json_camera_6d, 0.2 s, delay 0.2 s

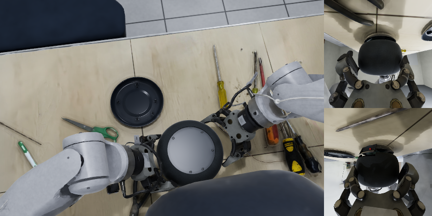R 128 93 802, -60 53 60, 47 84 -27, 118. L 7 131 776, 60 13 79, -22 -92 32, 118. Camera 856, 0 -32 -95
{"right": {"position": [0.128, 0.093, 0.802], "rotation": [0.646, -0.121, 0.754, 0.470, 0.841, -0.267], "gripper": 0.118}, "left": {"position": [0.007, 0.131, 0.776], "rotation": [-0.771, 0.364, 0.522, -0.220, -0.922, 0.317], "gripper": 0.118}}

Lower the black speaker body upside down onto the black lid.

{"right": {"position": [0.117, 0.094, 0.794], "rotation": [0.622, -0.109, 0.776, 0.472, 0.843, -0.259], "gripper": 0.113}, "left": {"position": [0.016, 0.130, 0.773], "rotation": [-0.750, 0.365, 0.551, -0.213, -0.923, 0.321], "gripper": 0.113}}
